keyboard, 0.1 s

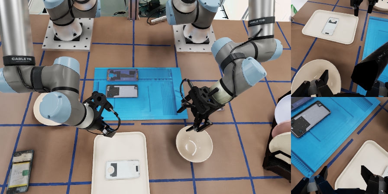R -106 746 266, 35 92 17, 70 -14 -70, 78. L 193 686 269, -50 84 -21, -34 3 94, 78. Camera 814, 6 88 48, 100 -7 0

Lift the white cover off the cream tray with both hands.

R> r1 s20 i2 e6 l2 L> a20 f4 s18 e2
